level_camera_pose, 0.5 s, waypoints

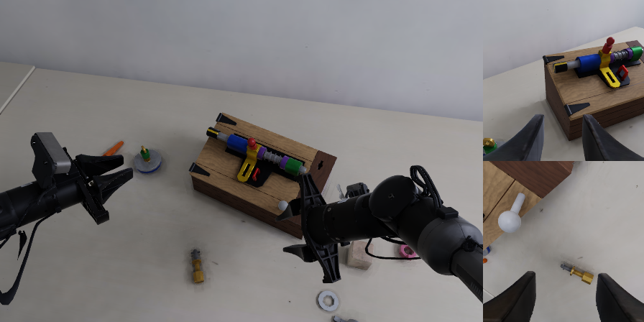R 79 568 275, -52 81 25, 24 42 -87, 44. L -209 523 374, 76 24 61, 62 1 -78, 29. Camera 697, 0 80 60, 100 0 0
R520642319448581525524542413044 L448631344576524561562501422029

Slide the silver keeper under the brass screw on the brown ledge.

R544653289493600502585507448044 L448631344576524560562501422029
